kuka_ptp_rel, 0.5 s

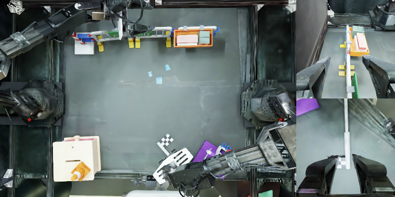R joints 27 23 1 1 65 -102, -208 -74 60, -2 -1 -100, -63 77 0, 26. L joints 46 11 18 -99 40 114, 288 2 206, 6 -95 -29, -100 -7 3, 56. Camera 8 -8 853, 2 3 -100, 0 -100 -3

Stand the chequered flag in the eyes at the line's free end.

R: PTP_REL {A1 0.00, A2 -0.34, A3 0.87, A4 -0.16, A5 -0.74, A6 -0.26}
L: PTP_REL {A1 -0.04, A2 0.09, A3 -0.03, A4 -0.16, A5 0.00, A6 0.21}
L: GRIP(56.8)
